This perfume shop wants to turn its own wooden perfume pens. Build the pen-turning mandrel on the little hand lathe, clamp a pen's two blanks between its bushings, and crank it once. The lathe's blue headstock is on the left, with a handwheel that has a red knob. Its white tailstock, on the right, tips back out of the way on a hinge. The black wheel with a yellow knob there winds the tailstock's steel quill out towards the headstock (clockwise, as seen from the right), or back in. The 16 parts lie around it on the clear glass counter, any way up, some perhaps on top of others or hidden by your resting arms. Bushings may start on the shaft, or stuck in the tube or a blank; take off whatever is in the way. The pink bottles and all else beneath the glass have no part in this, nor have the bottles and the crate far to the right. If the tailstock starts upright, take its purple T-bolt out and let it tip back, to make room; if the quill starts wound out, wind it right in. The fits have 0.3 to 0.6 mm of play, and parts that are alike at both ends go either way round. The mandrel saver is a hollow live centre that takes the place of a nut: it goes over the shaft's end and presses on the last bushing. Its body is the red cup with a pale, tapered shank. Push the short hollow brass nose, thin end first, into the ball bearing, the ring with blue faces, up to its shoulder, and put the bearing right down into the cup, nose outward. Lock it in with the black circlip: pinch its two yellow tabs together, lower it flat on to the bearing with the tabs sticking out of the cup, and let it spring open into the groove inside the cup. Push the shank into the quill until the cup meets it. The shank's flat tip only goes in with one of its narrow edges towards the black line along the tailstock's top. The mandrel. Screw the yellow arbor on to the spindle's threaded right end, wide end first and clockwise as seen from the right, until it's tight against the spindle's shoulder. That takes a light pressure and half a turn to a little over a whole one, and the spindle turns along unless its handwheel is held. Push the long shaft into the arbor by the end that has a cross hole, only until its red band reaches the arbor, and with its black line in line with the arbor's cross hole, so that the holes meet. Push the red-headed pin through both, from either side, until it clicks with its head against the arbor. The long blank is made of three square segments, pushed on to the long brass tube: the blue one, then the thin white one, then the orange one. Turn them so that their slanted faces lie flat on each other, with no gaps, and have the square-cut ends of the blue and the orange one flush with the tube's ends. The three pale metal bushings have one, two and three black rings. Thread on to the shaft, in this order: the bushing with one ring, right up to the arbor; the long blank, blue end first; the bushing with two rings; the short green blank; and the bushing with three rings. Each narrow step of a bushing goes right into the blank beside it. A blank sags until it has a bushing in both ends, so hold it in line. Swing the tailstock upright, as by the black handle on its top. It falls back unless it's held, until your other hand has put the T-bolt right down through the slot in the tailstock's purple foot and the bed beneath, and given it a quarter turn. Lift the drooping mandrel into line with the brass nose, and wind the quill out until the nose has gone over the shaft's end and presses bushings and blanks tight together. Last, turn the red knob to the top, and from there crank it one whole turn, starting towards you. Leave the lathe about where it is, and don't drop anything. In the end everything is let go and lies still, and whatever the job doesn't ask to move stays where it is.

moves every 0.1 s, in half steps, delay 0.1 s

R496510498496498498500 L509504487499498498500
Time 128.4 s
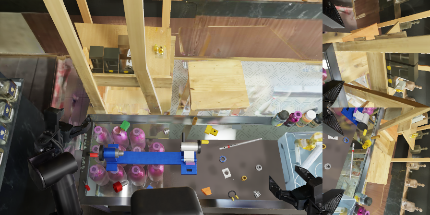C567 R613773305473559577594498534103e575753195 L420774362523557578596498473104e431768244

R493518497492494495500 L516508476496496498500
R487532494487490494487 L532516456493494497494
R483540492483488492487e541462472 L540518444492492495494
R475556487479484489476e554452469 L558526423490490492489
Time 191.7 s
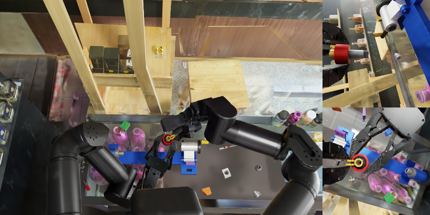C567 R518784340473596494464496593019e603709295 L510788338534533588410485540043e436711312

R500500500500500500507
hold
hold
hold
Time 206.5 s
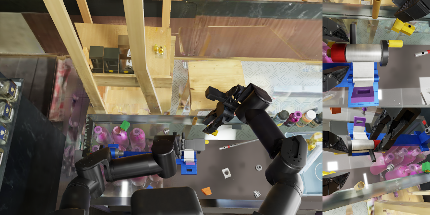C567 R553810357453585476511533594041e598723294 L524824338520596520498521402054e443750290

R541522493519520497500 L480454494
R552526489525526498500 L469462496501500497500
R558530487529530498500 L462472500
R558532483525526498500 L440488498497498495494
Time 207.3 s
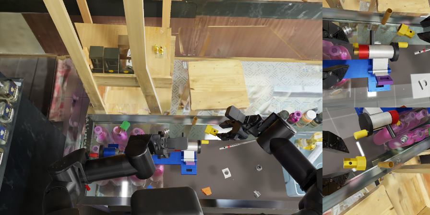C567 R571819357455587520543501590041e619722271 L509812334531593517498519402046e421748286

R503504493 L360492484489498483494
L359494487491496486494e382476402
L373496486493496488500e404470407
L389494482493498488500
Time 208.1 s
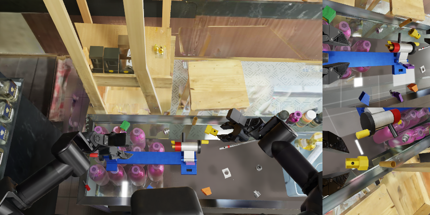C567 R572819356455587522544500590041e620722269 L470801329553585508499510400037e384735259

L413472493494498494500
L415482492494498494500
L414492495494498494500
L413504493494498494500
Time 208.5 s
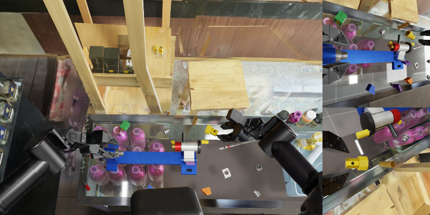C567 R572819356455587522544500590041e620722269 L456794327559581505499507400037e376723252

L412512492493498493500
L403524488492496491500
L395532488492496491500
L400534487491498494500e502514485
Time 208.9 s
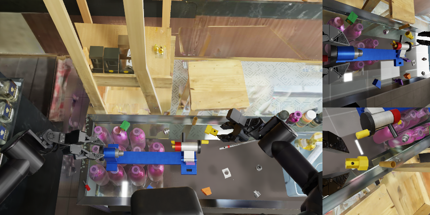C567 R572819356455586522544500590041e620722269 L441795326566575502498504400037e373716249

L411530490493498493500e509530487
L437522495495496492500
L452520495496496493500
L474508500
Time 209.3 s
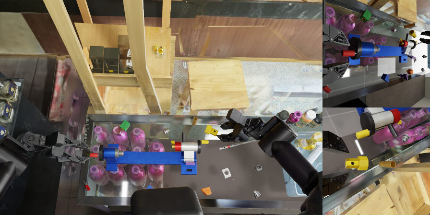C567 R572819356455586522544500590041e620722269 L426799323570571499498500400037e373719247

L486504504
L495500503
L494502502
L494502502
L494502502
L494502502
L494502502
L494502502
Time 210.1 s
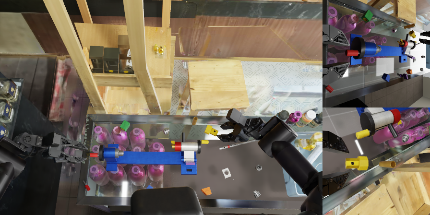C567 R572819356455586522544500590041e620722269 L425800324571570499499500400037e374720247

L496500500
hold
hold
R493510504
R488522507
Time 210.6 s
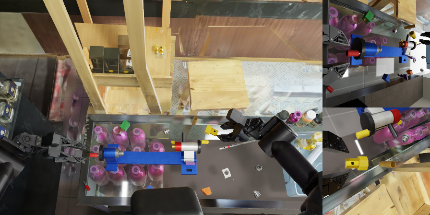C567 R572819356455586522544500590041e620722269 L424800324571570499499500400037e374720247

R483534511
R485542510
R485536507
R486530504
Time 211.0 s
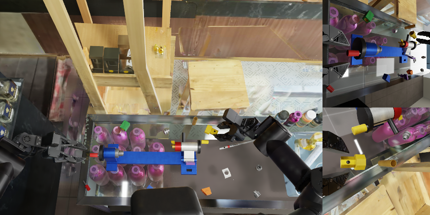C567 R569825358454586522544500590041e616726272 L424800324571571499499500400037e374720247

R489524505
R489524505
R494516502
R497508499
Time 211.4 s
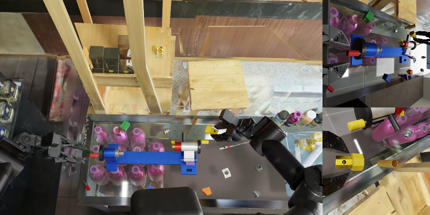C567 R567829359454586522544500590041e613729273 L424800324571571499499500400037e374720247

R502504499502502499460
R502504499502502499460
R501502497500500500468
R502502499499500498473
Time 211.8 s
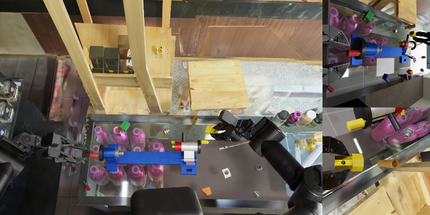C567 R566830359455586523544500590028e613729273 L424800324571571499499500400037e374720247

R502502499499500498473
R502502499499500498473
hold
hold
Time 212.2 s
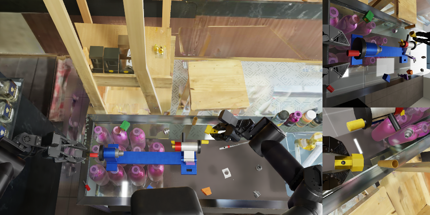C567 R566830359455586522544500590028e613729273 L424800324571571499499500400037e374720247

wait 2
R500486500
R500472500
R497454502
R493446504
R477450501504496502490
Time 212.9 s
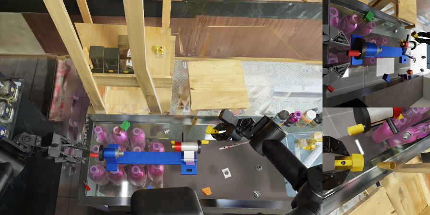C567 R566825358456587521544501590028e615727272 L424800324571571499499500400037e374720247

R463458497503494501490
R440456488501492502490
R426448483501490502490
R415444478503488501490
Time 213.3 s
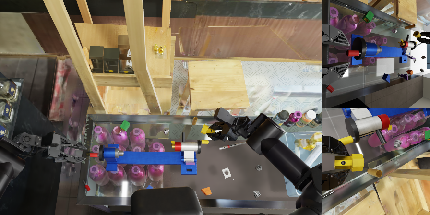C567 R560819356455587520541500591028e617724272 L424800324571571499499500400037e374720247

R411440478503486501490e494504506
R412450477501486502490e488512510
R413460479502488503490
R415478473501488502490
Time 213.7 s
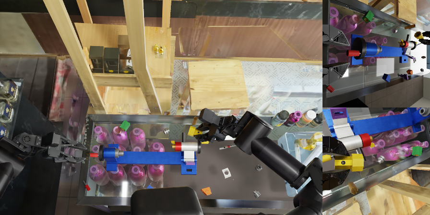C567 R542808350454588515532500595028e615724274 L424800324571571499499500400037e374720247

R411484476501488502490
R393490468501484502490
R379492462501482502490
R373494460501482502490e439544534
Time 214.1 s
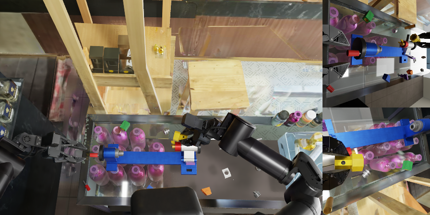C567 R524807344453588511524500597028e609728279 L424800324571571499499500400037e374720247

R376498460501482502490e432546531
R372506455500482504490
R377516455499482503490
R389524459499484503490
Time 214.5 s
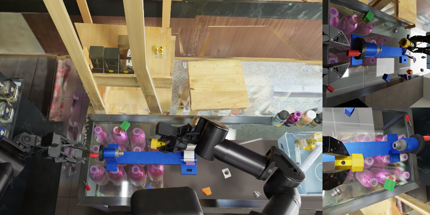C567 R500808336452587506512500599028e596736286 L424800324571571499499500400037e374720247

R396522466499484503490
R415518473501488502490
R427512478501490502490e446522508
R446506489
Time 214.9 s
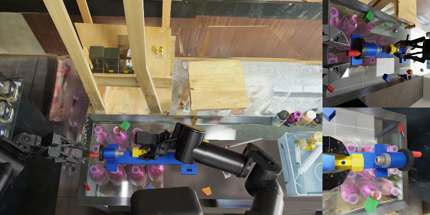C567 R483812329451587501503500600028e584740290 L424800324571571499499500400037e374720247

R454502491
R474498500
R489498502
hold
